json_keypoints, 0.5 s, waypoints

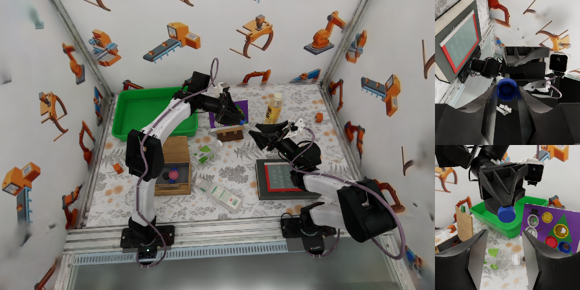R 296 -121 252, 66 68 31, 75 -62 -22, 44. L 345 -68 252, -13 -95 -30, 6 -31 95, 25. Camera -193 27 950, 52 -1 -85, -5 -100 -2
{"right": {"points": [216.8, -203.3, 214.1, 272.1, -101.6, 258.8, 319.9, -141.3, 244.7]}, "left": {"points": [361.4, 45.1, 287.6, 346.7, -75.3, 273.4, 344.1, -61.4, 230.3]}}

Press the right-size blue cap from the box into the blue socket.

{"right": {"points": [216.7, -203.4, 213.6, 271.9, -101.2, 257.8, 320.3, -141.4, 243.4]}, "left": {"points": [365.7, 39.6, 283.3, 348.6, -79.9, 268.7, 346.2, -68.3, 230.7]}}
